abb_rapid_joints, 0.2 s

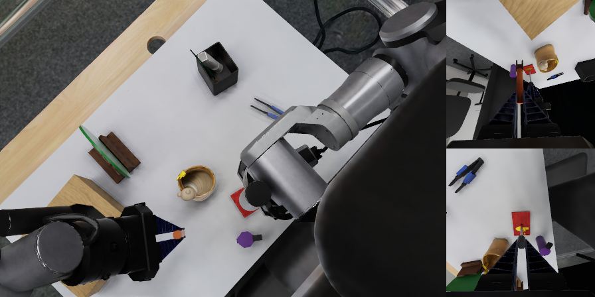R joints -35 -27 73 -113 -29 88 100, 164 -27 96, 0 0 -100, -97 25 0, 17. L joints -65 65 -91 -99 118 50 11, 222 133 178, -33 -43 -84, 78 -62 0, 15. Camera 176 60 995, 11 -12 -99, -74 -68 0
T_ROB_R: MoveAbsJ [-35.1,-26.9,73.0,-112.7,-29.0,88.2,100.1], vmax, fine, tool0;
T_ROB_R: g_MoveTo 16.9;
T_ROB_L: MoveAbsJ [-65.2,64.8,-90.9,-98.6,118.0,50.2,10.7], vmax, fine, tool0;
T_ROB_L: g_MoveTo 15.0;

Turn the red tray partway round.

T_ROB_R: MoveAbsJ [-35.5,-27.2,72.4,-115.3,-29.7,90.6,100.9], vmax, fine, tool0;
T_ROB_R: g_MoveTo 0.0;
T_ROB_L: g_MoveTo 0.0;
